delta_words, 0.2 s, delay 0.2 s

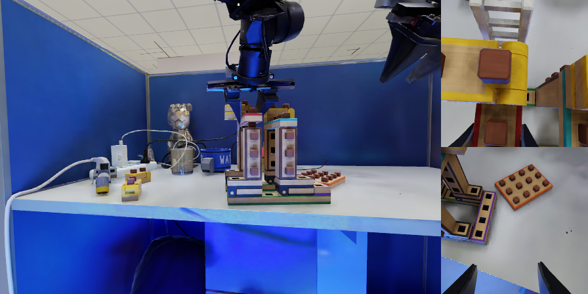R 268 -88 302, -12 64 76, 99 -1 17, 45. L 59 -41 442, -2 79 61, 100 -3 8, 32. Camera 124, 0 4 100, 100 1 0

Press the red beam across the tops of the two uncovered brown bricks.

R left 2 up 1 away 2 ccw 1 tipleft 1 open 1 L down 4 tipaway 0 close 15
